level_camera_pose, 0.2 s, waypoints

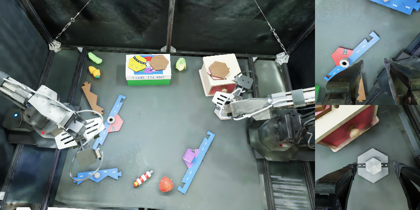R 315 799 368, 26 83 49, 89 -1 -46, 60. L -238 739 197, -1 100 -1, -89 -1 -45, 34. Camera 890, 1 91 41, 100 -1 0
R579700342526583549589499454060 L440685299499600499411499455034

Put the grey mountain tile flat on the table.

L440685299499600499411499455035
